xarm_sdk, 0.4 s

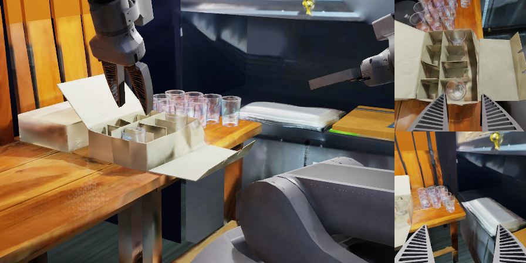R 335 -258 160, 93 0 -37, 0 -100 0, 119. L 483 169 141, 21 -34 -92, -94 -33 -9, 58. Camera -563 816 448, 76 -59 -29, -61 -79 1
right.set_servo_cartesian([334.6, -257.6, 159.5, 179.2, -68.0, 0.9])
right.set_gripper_position(842)
left.set_servo_cartesian([483.0, 168.9, 141.2, -174.1, -23.1, -72.9])
left.set_gripper_position(413)

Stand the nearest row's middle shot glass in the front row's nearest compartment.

finish()
